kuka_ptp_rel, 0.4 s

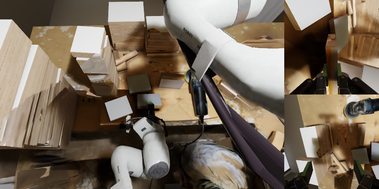R joints 11 4 0 -100 -12 122 113, 661 -224 393, 34 -13 -93, -93 10 -36, 88. L joints 61 -64 -124 -132 -59 189 -117, 468 -93 68, 83 0 -56, 56 -2 83, 20. Camera 217 -28 822, 38 -4 -92, -5 -100 2

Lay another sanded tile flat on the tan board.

L: PTP_REL {A1 0.15, A2 0.08, A3 -0.18, A4 0.14, A5 -0.41, A6 0.05, A7 0.32}
L: GRIP(0.0)
